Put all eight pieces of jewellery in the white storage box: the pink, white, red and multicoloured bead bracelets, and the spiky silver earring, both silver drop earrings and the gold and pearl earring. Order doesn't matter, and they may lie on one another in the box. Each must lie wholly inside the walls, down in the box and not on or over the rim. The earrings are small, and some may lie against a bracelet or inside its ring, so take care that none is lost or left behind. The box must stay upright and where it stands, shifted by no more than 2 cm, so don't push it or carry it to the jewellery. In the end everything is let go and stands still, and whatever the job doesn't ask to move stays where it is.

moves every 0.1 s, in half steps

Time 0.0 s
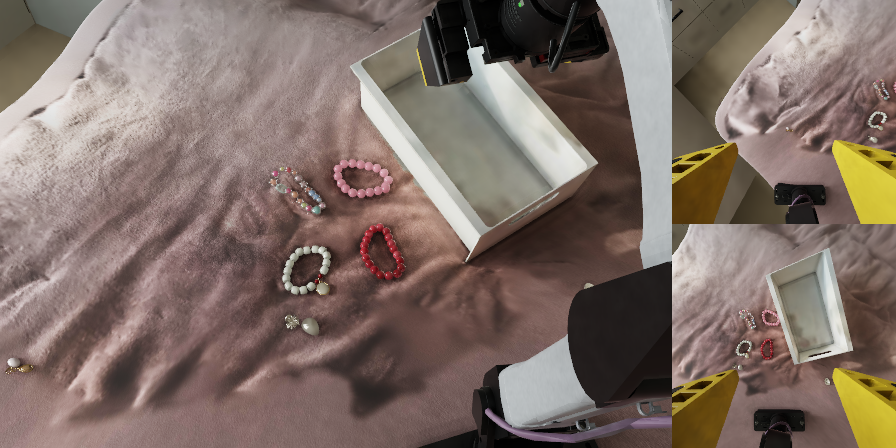C555 R533602370485587547596501528094 L403601330484587546595501530095

R492510504502502500500
R486520505504504500500
R472542506506510500500
R458554506508516502500
R440578497496524502492
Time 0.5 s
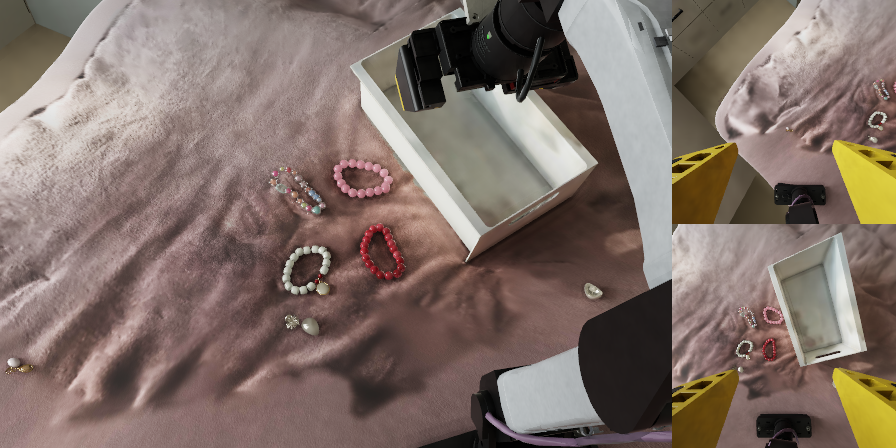C555 R527611369486588545596501527093 L403601330484587546595501530095

R428598490484530501492
R415620481462538500460
R407638475444544497461
R401644482440546495460
R399646484442546495475
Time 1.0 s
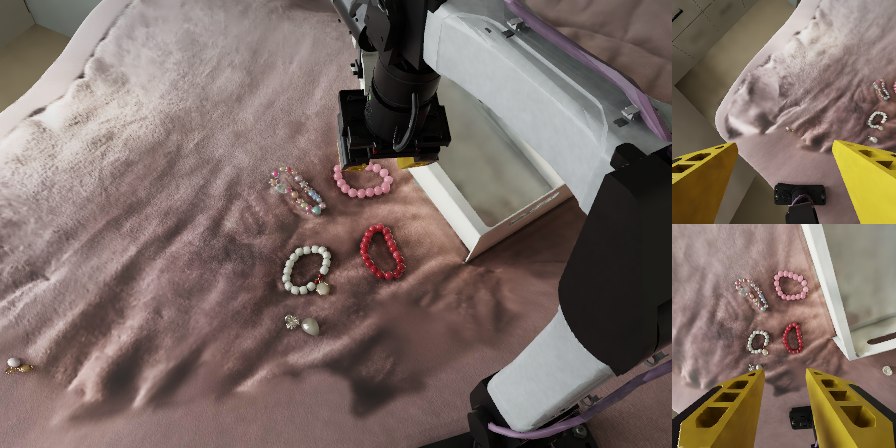C555 R508637366495598519599503510035 L403601330484587546595501530095

R413632487458536496485
R420620489472528498500
R445600481482514497500
R465588474486506495500
R481570477490502495500
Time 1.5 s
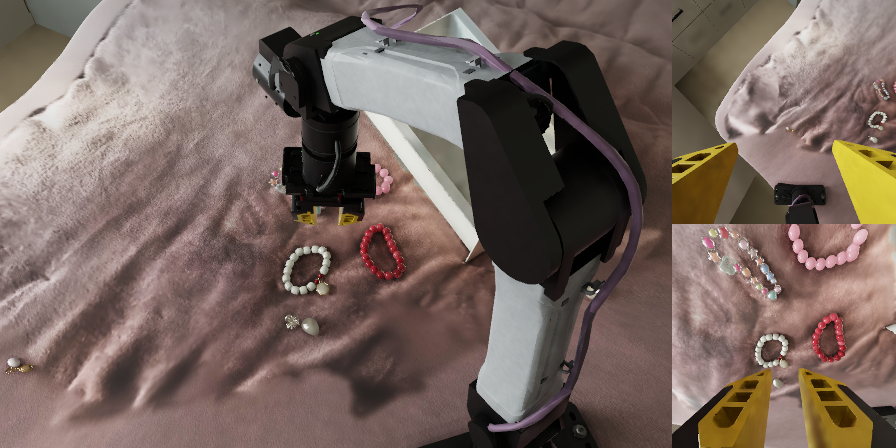C555 R495659364500600503600500499026 L403601330484587546595501530095

R489556483494502498500
R491534489
R495520490
R497512488
R501510484494500498500
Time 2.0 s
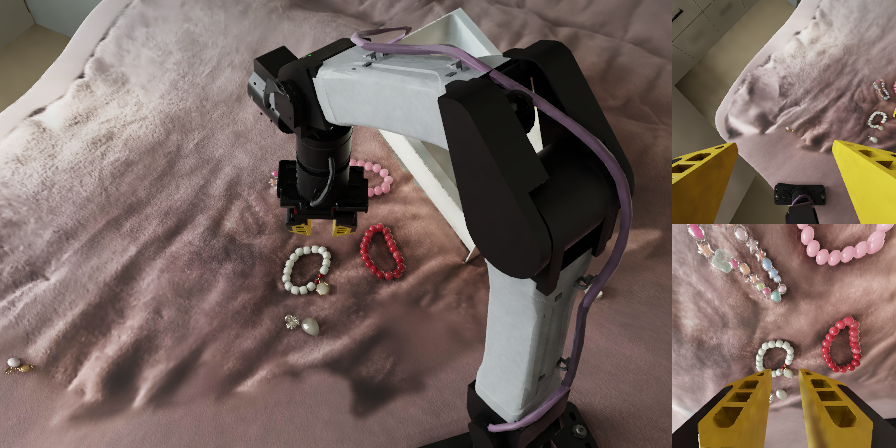C555 R494663364499600504600501498026 L403601330484587546595501530095

R503510482492500496500
R505510480492500496500
R505508482492500496500
R507506484492500496500
R505504490
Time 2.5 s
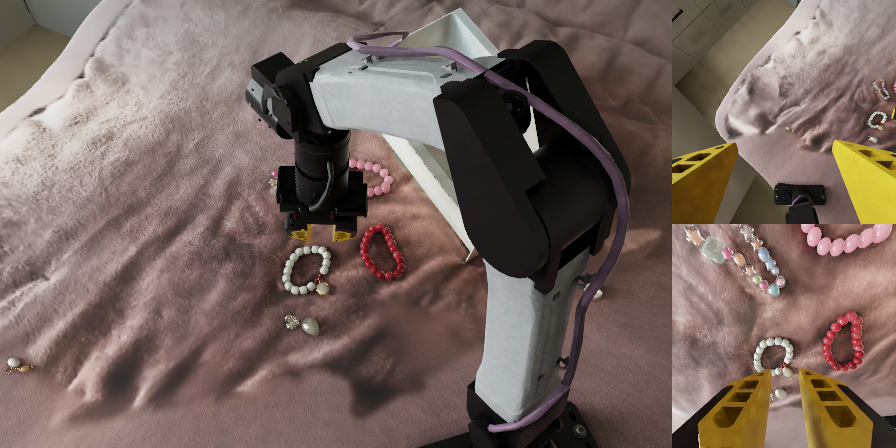C555 R494664363500600503600500499026 L403601330484587546595501530095

R502502494
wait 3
R498498502
R498496504
R498498504
R498498504
R498496504
R498496504
R498498504
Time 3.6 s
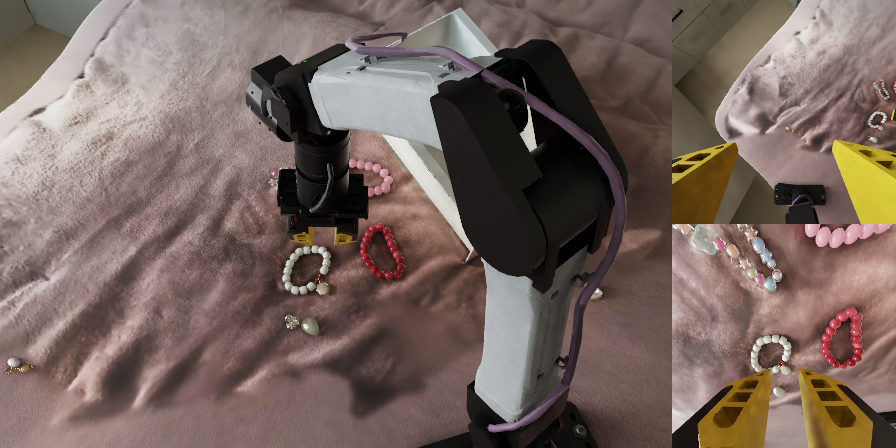C555 R494665362501600501600499499026 L403601330484587546595501530095

hold
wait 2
R500520504502496502500
R500540506504494504500
R500556506506490504500
R502568506504488504500
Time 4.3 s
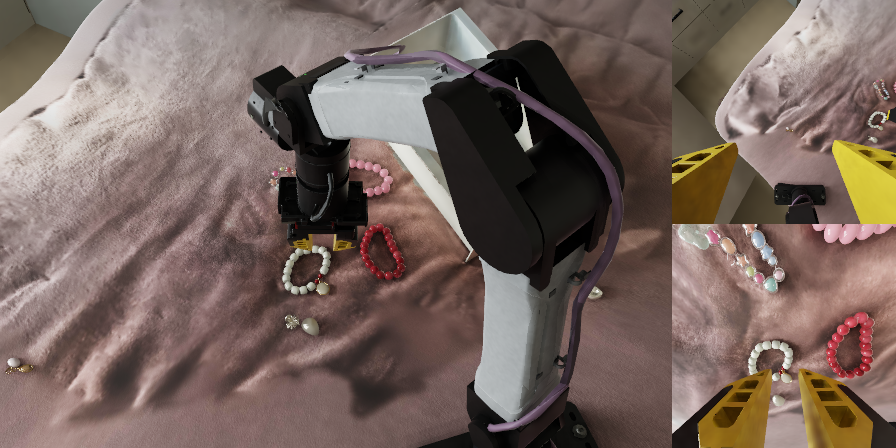C555 R494668362501600501600499500026 L403601330484587546595501530095

R504556502502492502500
R506544498500496500500
R506528498
R508520500
R506516500500498500495
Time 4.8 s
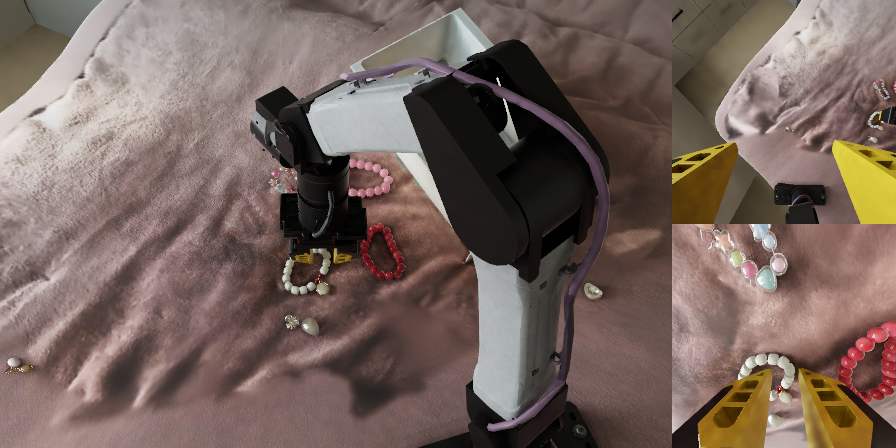C555 R494675362500600501600500502025 L403601330484587546595501530095

R508512498500498500495
R508512496500498500495
R510510497500498498495
R510510497500498498495
R506506498500500500495
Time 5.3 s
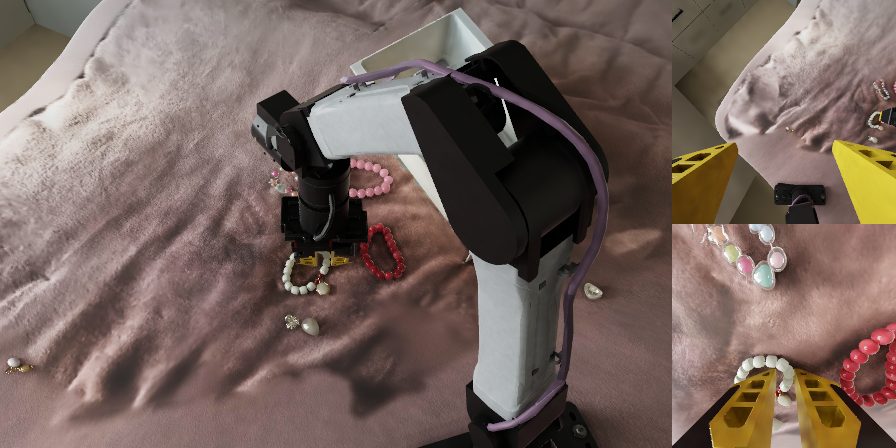C555 R494677362501600501600499503016 L403601330484587546595501530095

R504504500500500500495
R502504498500500500495
R504504498500500500495
R502504498500500500495
R502504498500500500495
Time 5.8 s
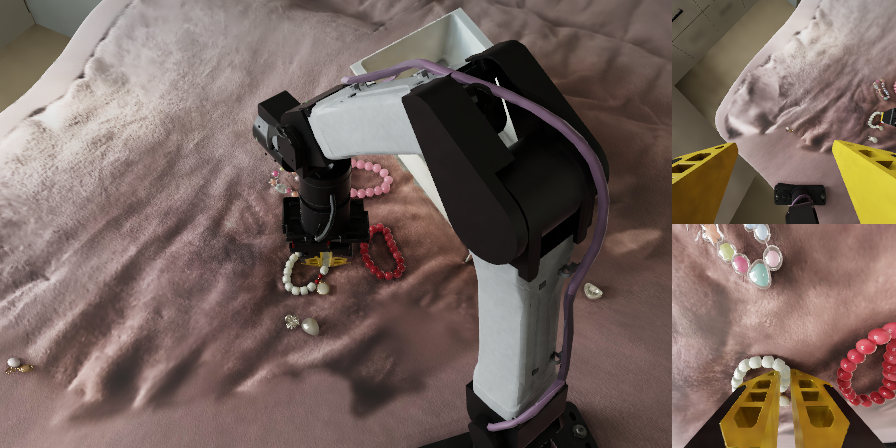C555 R495677362501600501600499503008 L403601330484587546595501530095

R502504498500500500495
R502502498500500500495
R502502498500500500495
R500504496500500500508
R500504496
R502502498
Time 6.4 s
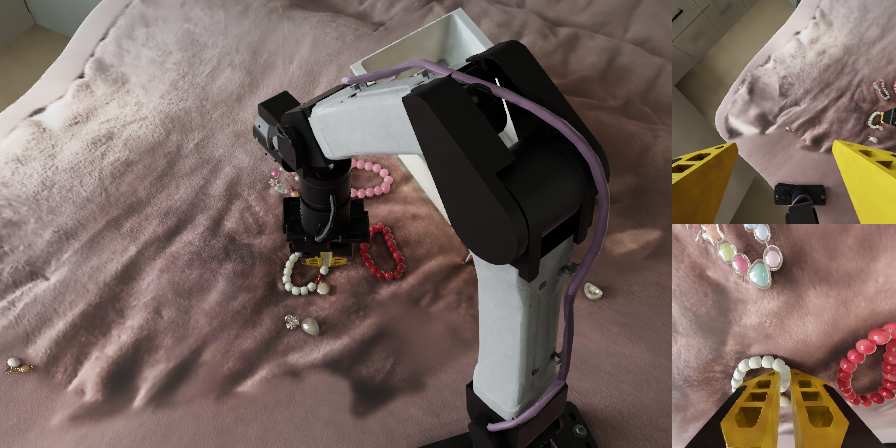C555 R495677362501600501600499503008 L403601330484587546595501530095

R502502498
R502502498
R502502498
R502502498
R502502498
R502504498
R504488494498500500500
R506474492496500498500
R515444489494498496500
R523416483490494493500
R532378498494490494500
R539356510498486496500
R564352532504474498500
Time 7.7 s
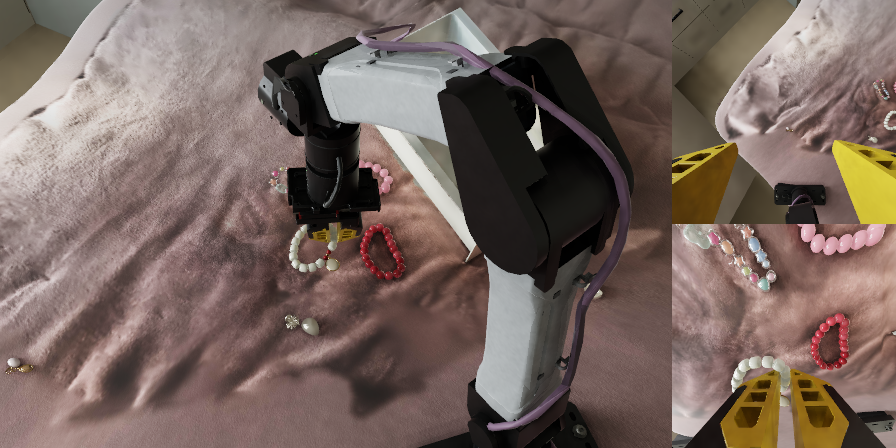C555 R497664362503600499600498507008 L403601330484587546595501530095

R586360543506464496500
R610388564512452497500
R620410579516444495500
R629440590520438495500
R629456598524434495500
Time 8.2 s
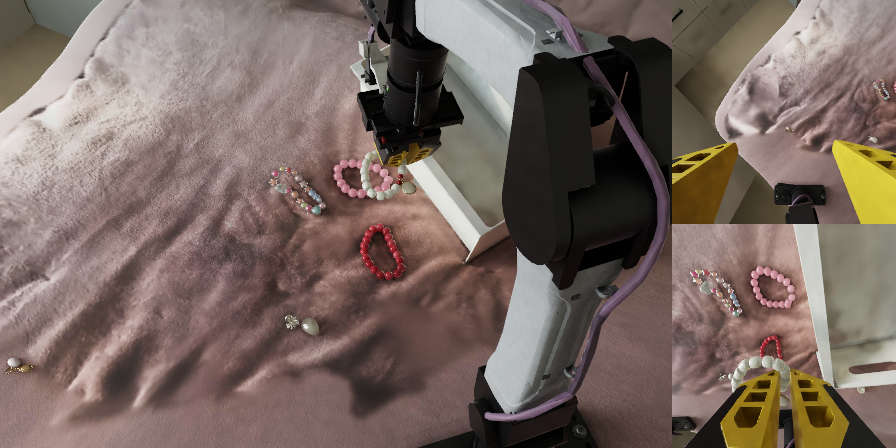C555 R517645378500600507597498526008 L403601330484587546595501530095

R626484603524438493500
R622504613524442493500
R598540610522454493500
R578562603520464495500
R541578581518478497500
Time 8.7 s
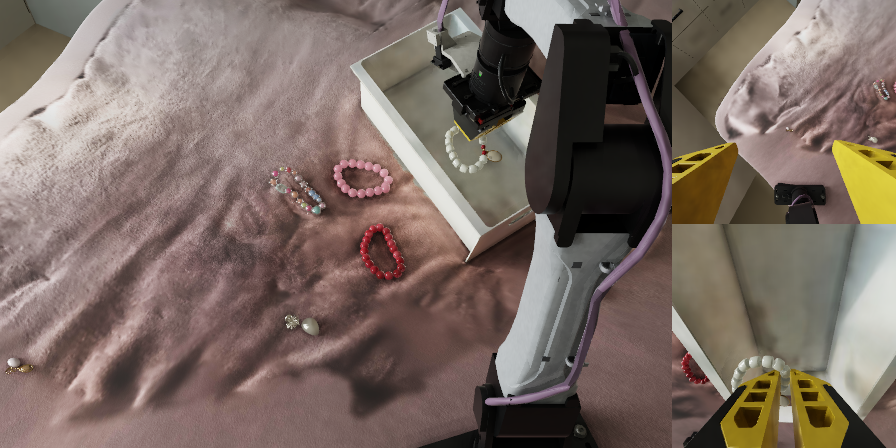C555 R545652396502599517586490549008 L403601330484587546595501530095

R517594561514486499500
R502592534504494502500
R499582520500498502500
R497556520
R497540520
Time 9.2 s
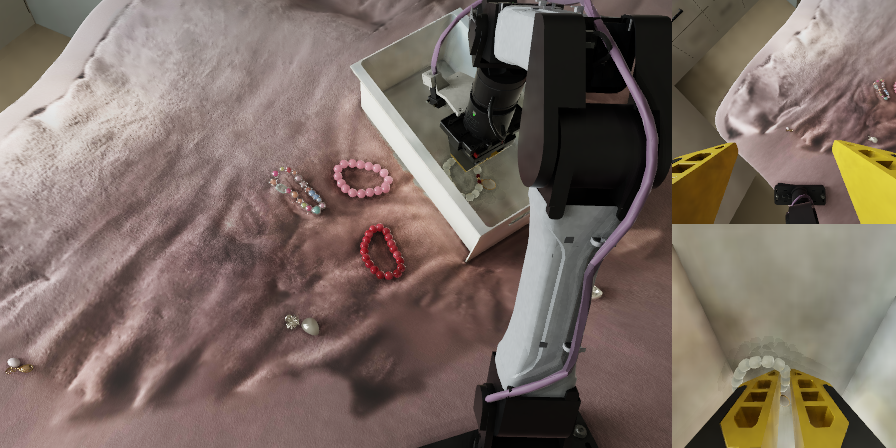C555 R546670399502599514584491553008 L403601330484587546595501530095

R497518522506500502500
R497506518506500502500
R497500512
R497498510
R496498506
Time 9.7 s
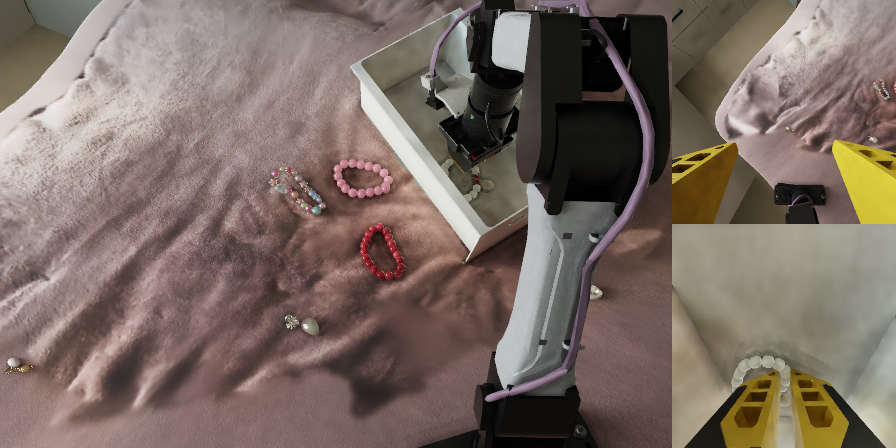C555 R546672401502599516584489553008 L403601330484587546595501530095

R496498506
R496498504
R498498504
R498498504
R500498504
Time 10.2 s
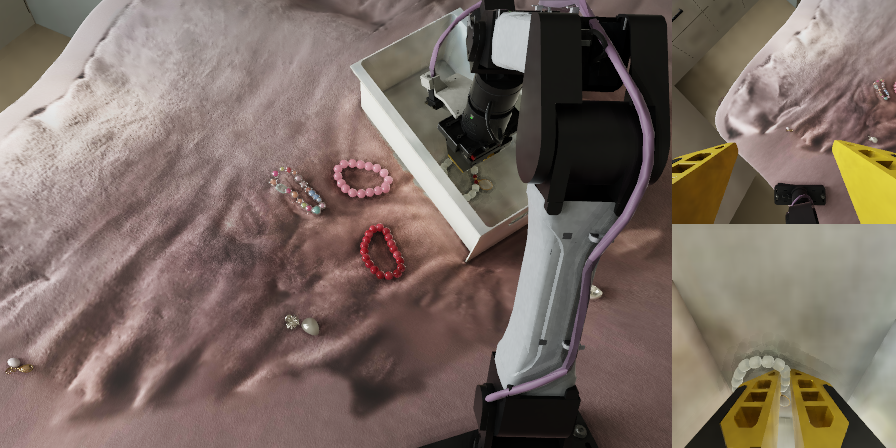C555 R546672401501599516584490553008 L403601330484587546595501530095

R500498504
R500498504
R500496504
R500496504
R500496504
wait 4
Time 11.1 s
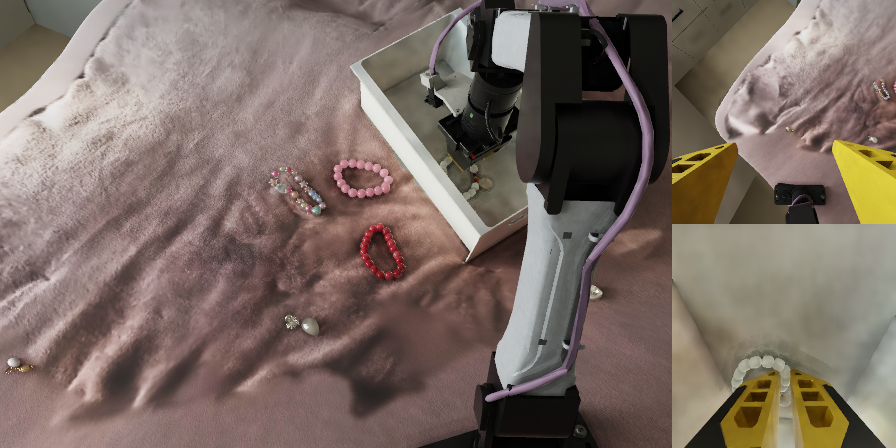C555 R546672402501599517584490553008 L403601330484587546595501530095

R500500500500500500520
R502500500500500500520
R500500500500500500513
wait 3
R500486492498500500500
R499472484496500500500
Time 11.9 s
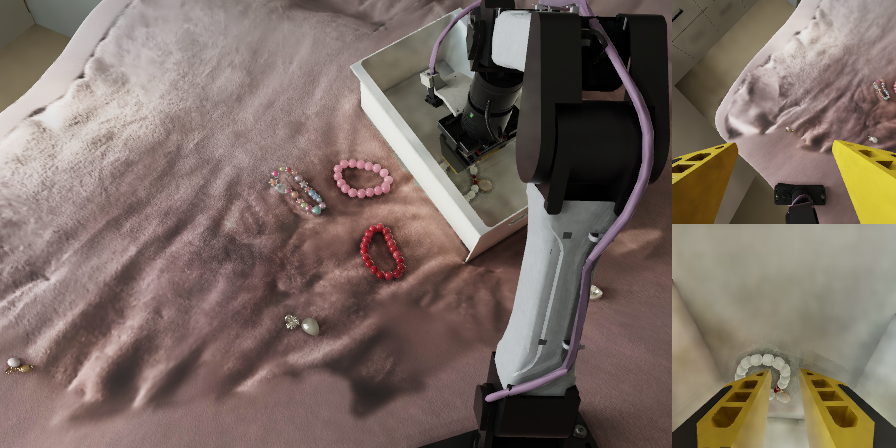C555 R546672402501599517584490553027 L403601330484587546595501530095

R496444464490502501500
R495418444486506501500
R486380429486512499500
R477352419488518499500
R453358409490524499500
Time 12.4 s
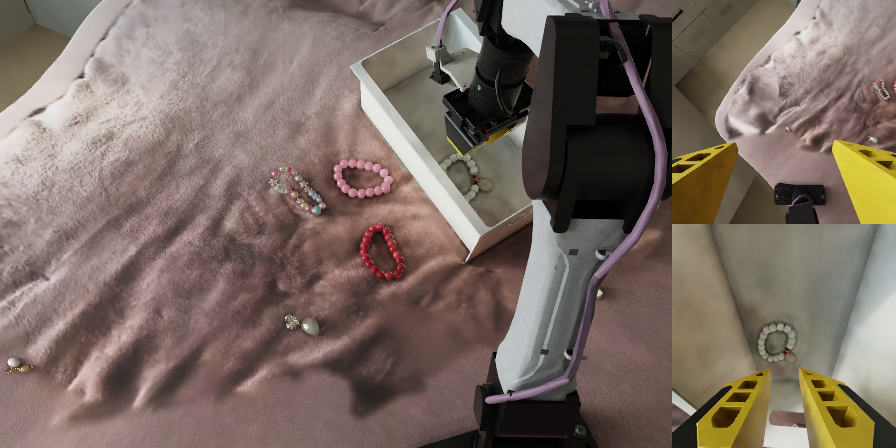C555 R544655396501599513587493549027 L402601330484587546595501530095

R434378396486528499500
R410430387484532501500
R398468390486536503500
R388514391486536503500
R386544391488536503500
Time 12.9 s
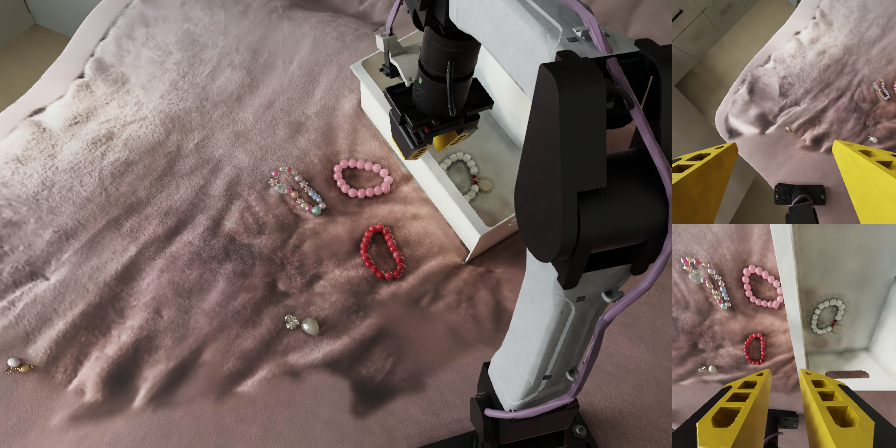C555 R522645378499600507592498539027 L402601330484587546595501530095

R401566406492528504500
R414574425498522504500
R447572445500512500500
R469570454500506498500
R486556473
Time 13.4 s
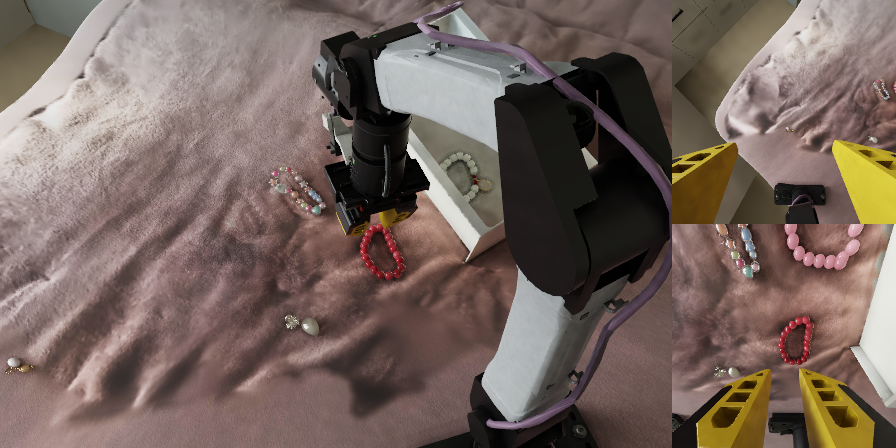C555 R509661362501600499594500534027 L402601330484587546595501530095

R493546486
R496526498
R498514500
R500508496
R502508492
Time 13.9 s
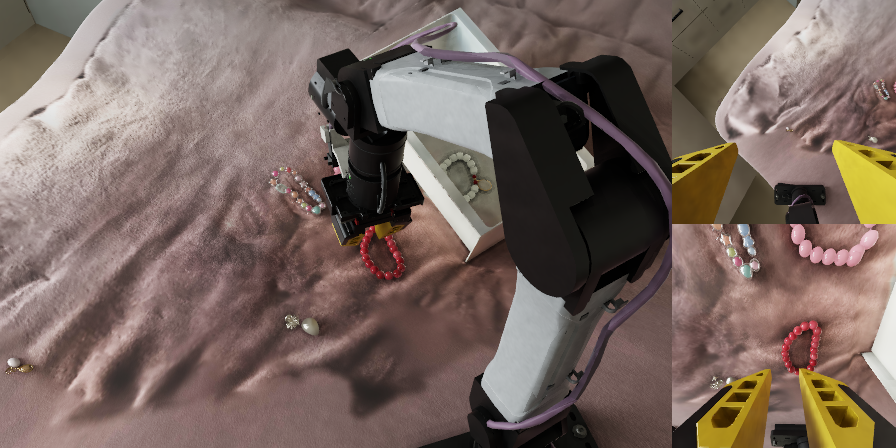C555 R508664363499600502595500532027 L402601330484587546595501530095

R505508490
R505508488
R505506488
R502502492
R502500496
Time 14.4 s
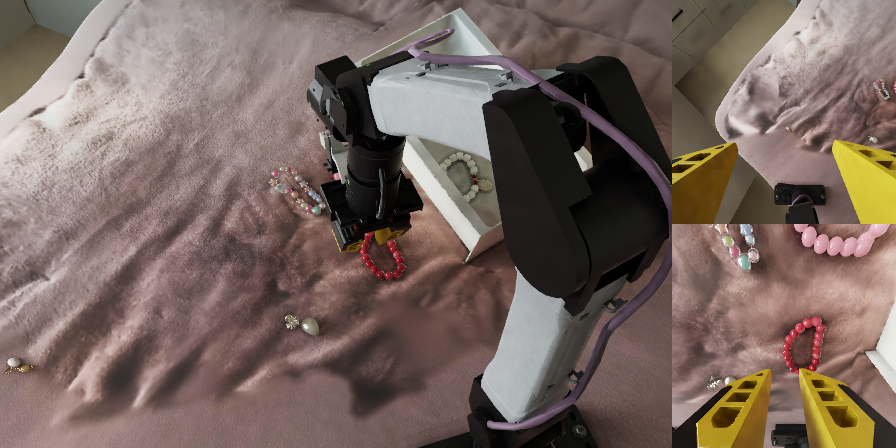C555 R508665361500600501595500532027 L402601330484587546595501530095

R502498500
hold
R502496500
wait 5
R500516504502494500500
R498534508502490502500
R495550510504488502500
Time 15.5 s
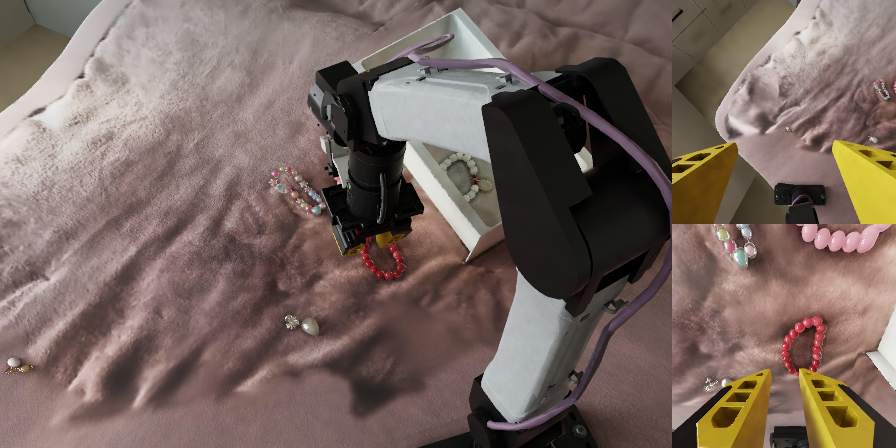C555 R508667361500600502594499533027 L402601330484587546595501530095

R493558516506484504500
R497554510502488502500
R500548502496494500500
R500532504
R500524504
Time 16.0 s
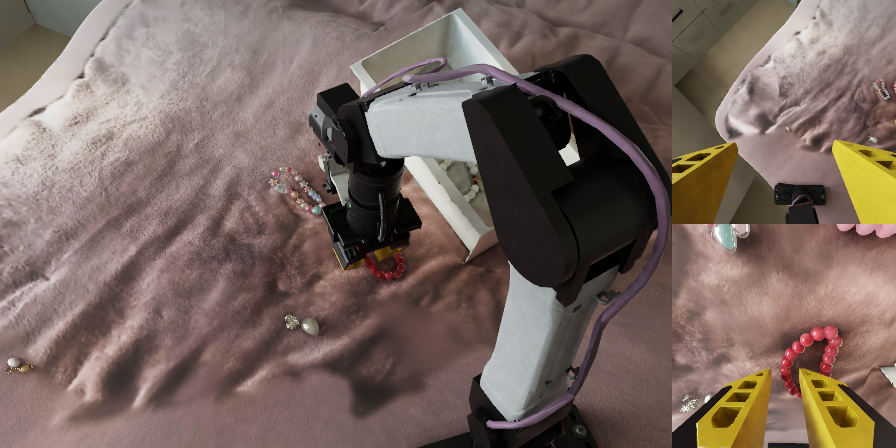C555 R508674361500600502593499537027 L402601330484587546595501530095

R500520504498498500495
R500518502498498500495
R500516502498498500495
R502516500496498500495
R502514500496498500495
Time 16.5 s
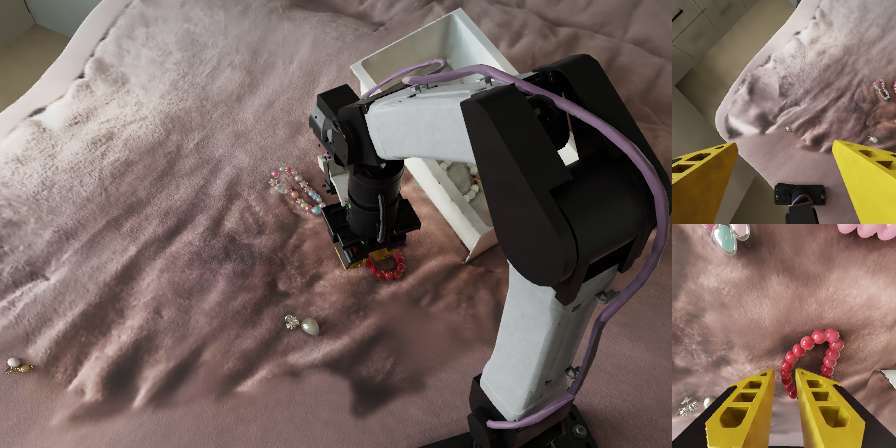C555 R508675361500600502593500537020 L402601330484587546595501530095

R502514500496498500495
R500512500498498500495
R500508500498498500495
R500504500500498500495
R502504502500500500495
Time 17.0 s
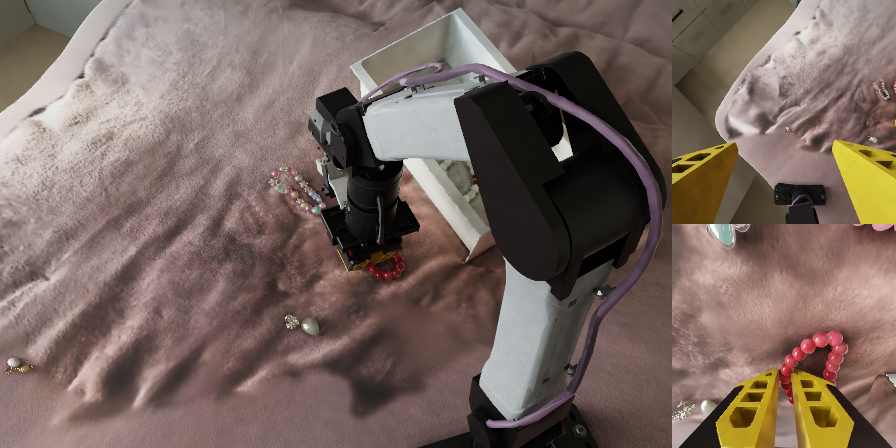C555 R508676361499600501592500538011 L402601330484587546595501530095

R502504500500500498495
R504502500500500498495
R504502500500500498495
R504502500500500496495
R504504500500500496508
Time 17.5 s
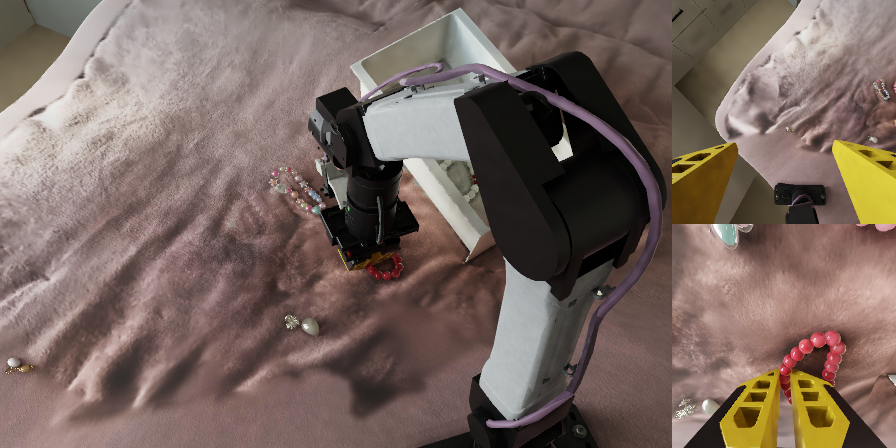C555 R507676361499600501592501538009 L402601330484587546595501530095

R504504500
R506502502
R506502500
R506502500
R504502502
R504502502
R504502502
R506486496498500498500
R507470490496500498500
R513438485492496496500
R519404479488494493500
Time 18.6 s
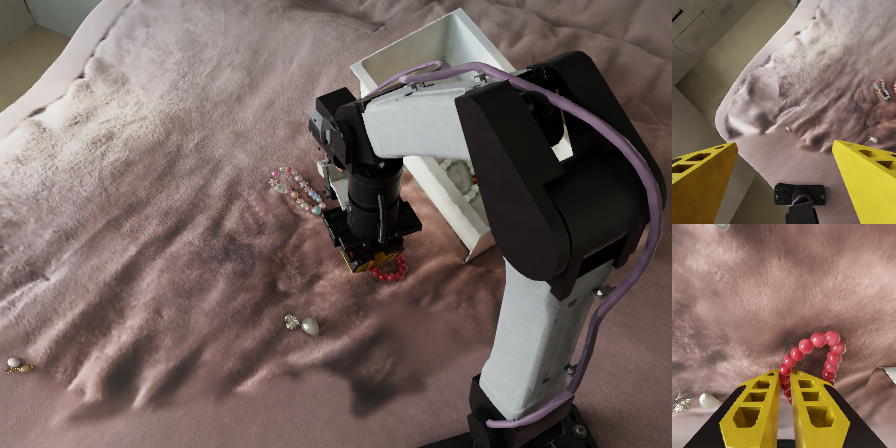C555 R509675359501600498592499539009 L402601330484587546595501530095

R524364501496490498500
R531338516500488498500
R551338547508484500500
R566348568512480499500
R584382599518478499500
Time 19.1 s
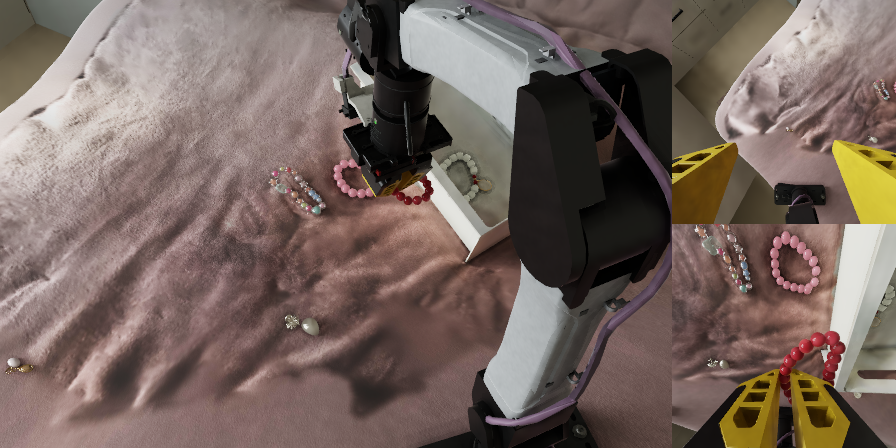C555 R516647373502600506590496544009 L402601330484587546595501530095

R591410623524474499500
R588460633524474499500
R582490637524474499500
R567532630526478499500
R553558631528480500500
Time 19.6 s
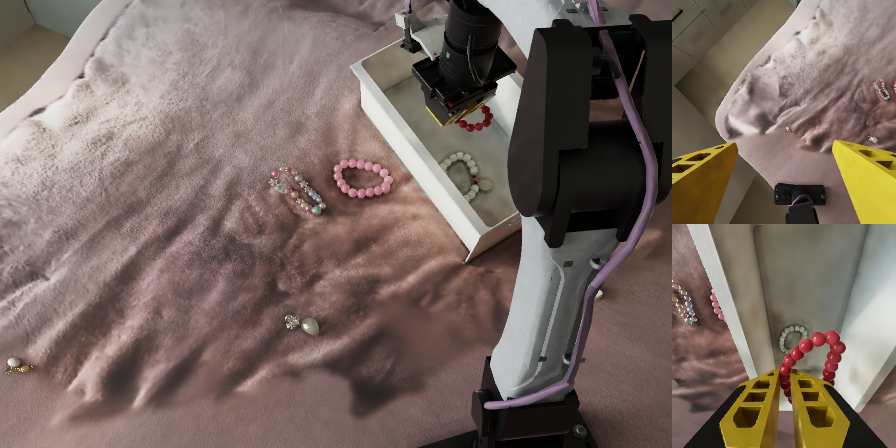C555 R536646398503598517586488550009 L402601330484587546595501530095

R534580608524486501500
R521594587518490503500
R509588553508496504500
R504576532504498504500
R499552526506500504500
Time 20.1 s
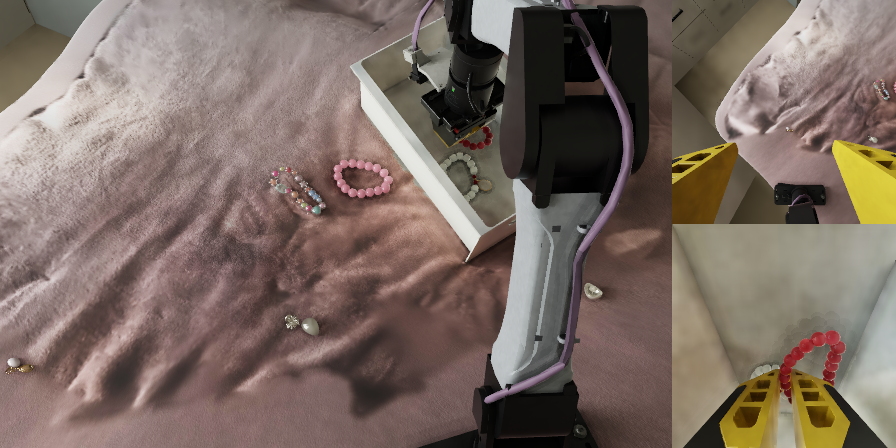C555 R541667407504598517584487553009 L402601330484587546595501530095

R499536526508500504500
R497512524510500507500
R495498520508500506500
R495490514508500506500
R495490512506500504500
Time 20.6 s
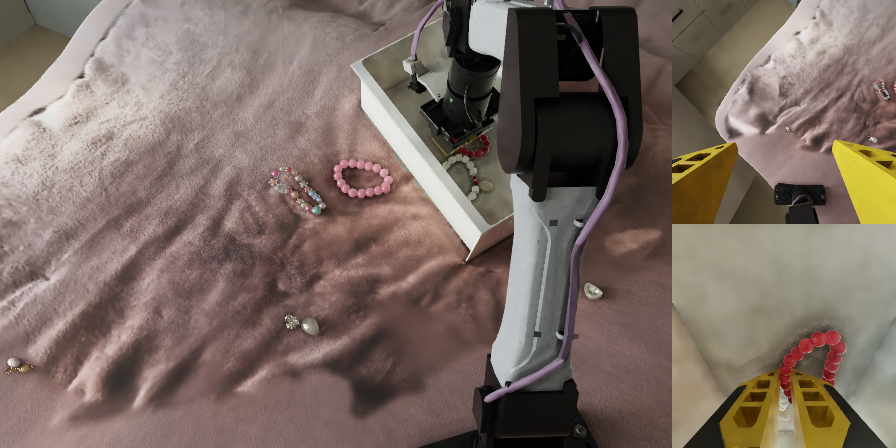C555 R541671409504598519584486553009 L402601330484587546595501530095

R495490512506500504500
R495490510506500504500
R495490510506500504500
R496490508504500504500
R494490506
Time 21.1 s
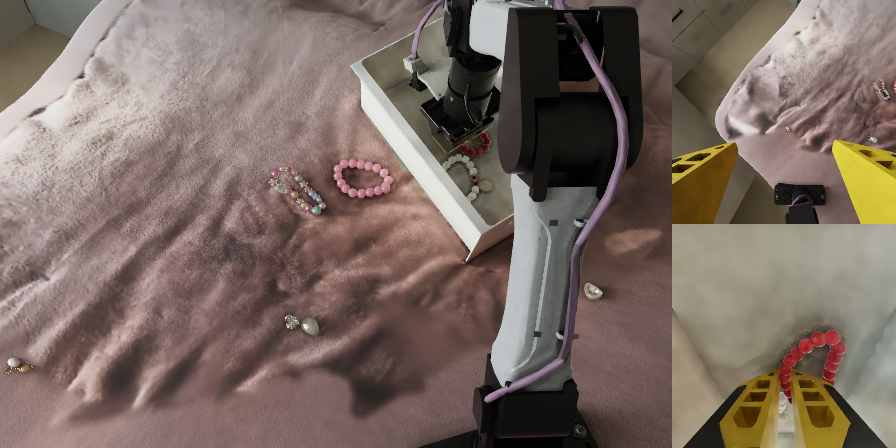C555 R541671410504598520584486553009 L402601330484587546595501530095

R494492504
R494492504
R494492504
R496492504
R496492504
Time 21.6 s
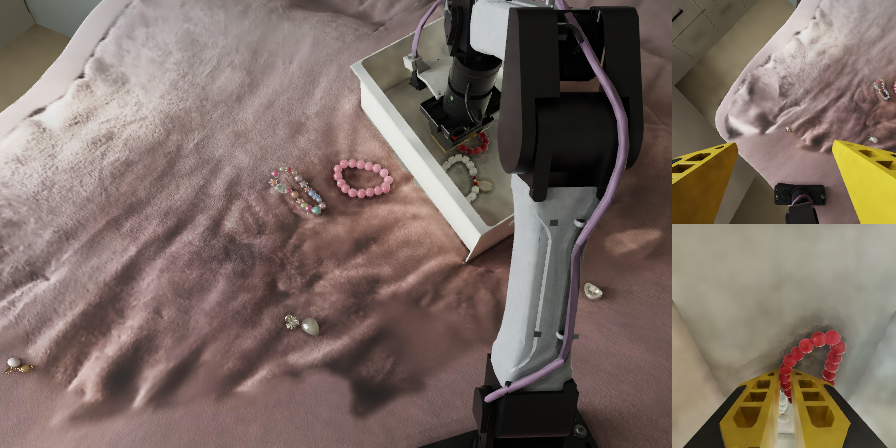C555 R541671410502598520584487553009 L402601330484587546595501530095

R498494502
R500496500
R502496498
R502496498
R502496498
R502496498
R504496498
R504496498
R502496498
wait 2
R502496500500500500515
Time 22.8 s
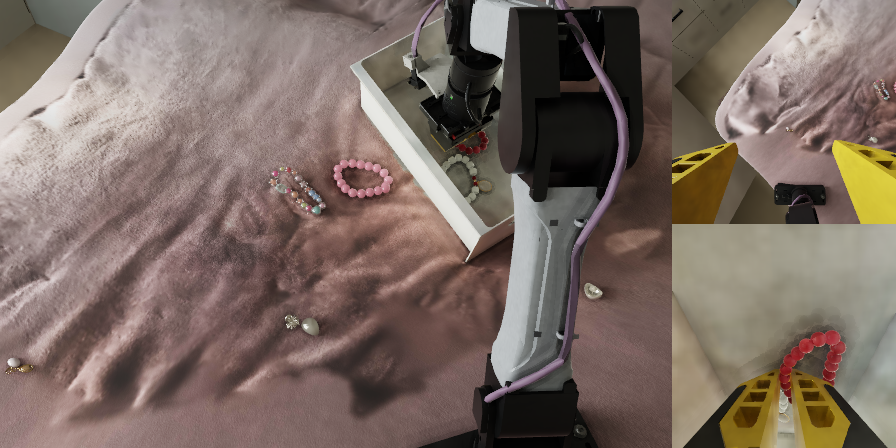C555 R541671410502598520584488553011 L402601330484587546595501530095

R502498500502500500515
R502498502502500500510
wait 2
R500504500
R500492494498500500500
R499480486496500500500
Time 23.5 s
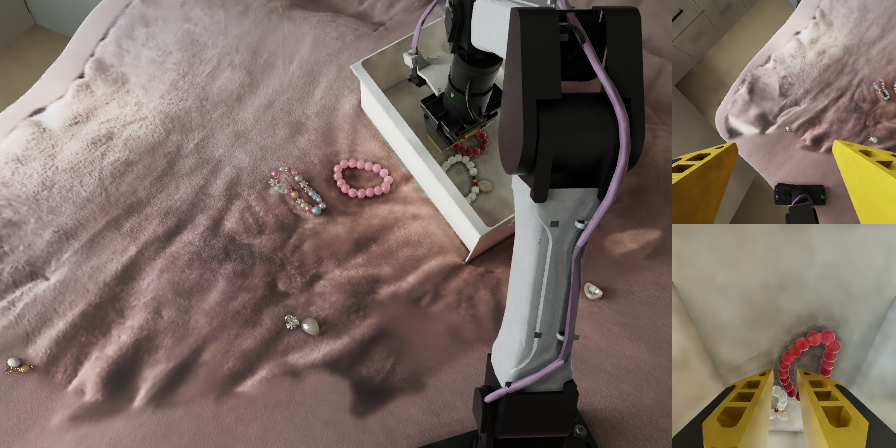C555 R541670410502598521584487553023 L402601330484587546595501530095

R498454468492502500500
R495430456488502499500
R485400447486504499500
R475382438484504501500
R448380429480502501507
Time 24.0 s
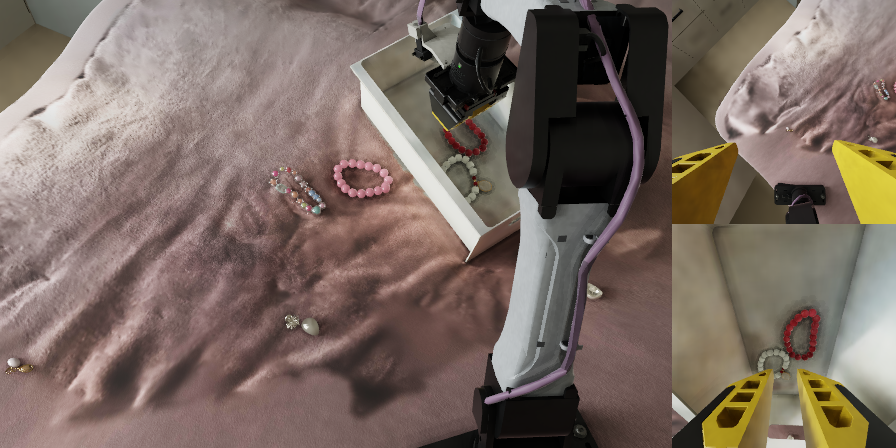C555 R540655406502598519585488552023 L402601330484587546595501530095

R426386420474498502507
R396416420470496504517
R378446421468496504514
R358492428468496506519
R343528439468494506512
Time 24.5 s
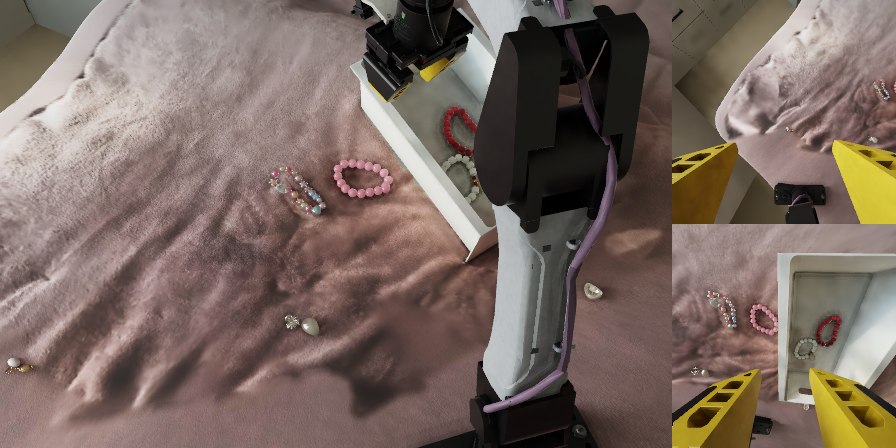C555 R516633396498599515580493559051 L402601330484587546595501530095

R346572453470496506507
R352596467476498507500
R385610475484500505500
R411618483490502503500
R449618481486502499500
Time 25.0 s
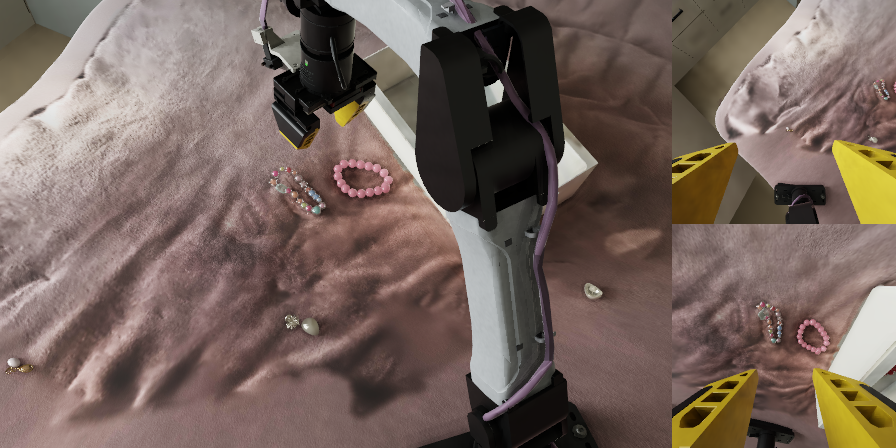C555 R493648389496600505577500564054 L402601330484587546595501530095

R471612478484500495500
R483594483486500497500
R487580487490500497500
R486558491492502500500
R486544493494502500500
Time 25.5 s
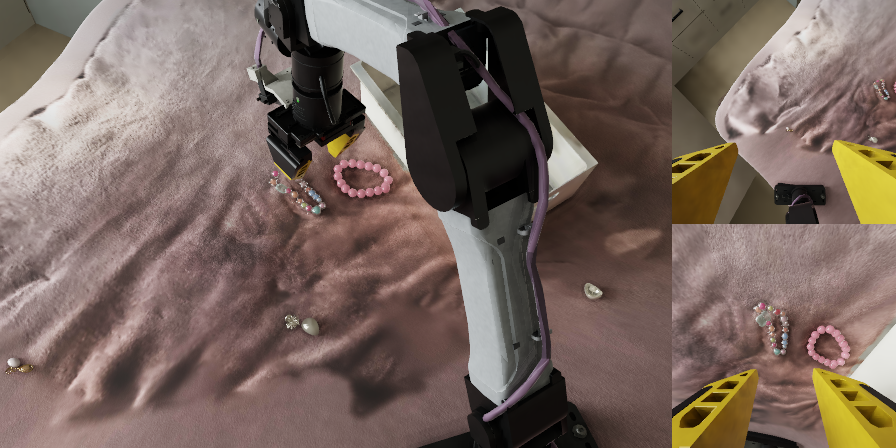C555 R491659388497600502577501564054 L402601330484587546595501530095

R489536489492500500500
R491534487490500497500
R493532484490500497500
R493532484490500497500
R495530486490500497500
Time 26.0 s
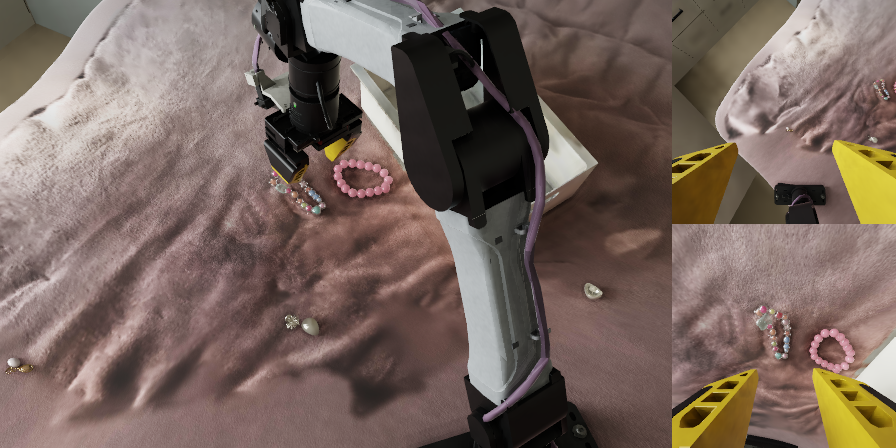C555 R490661388497600502577501564054 L402601330484587546595501530095

R497520490492500500500
R498508496
hold
hold
hold
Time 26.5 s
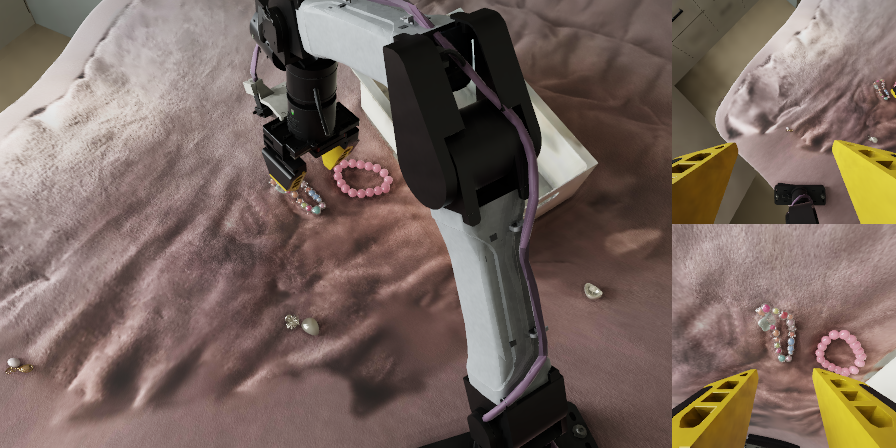C555 R490663387497600499577503564054 L402601330484587546595501530095

hold
R496518506502498498500
R489538511504496498500
R483554515506494498500
R481566517508492496500
R489554511506494496500
R498542504504496496500
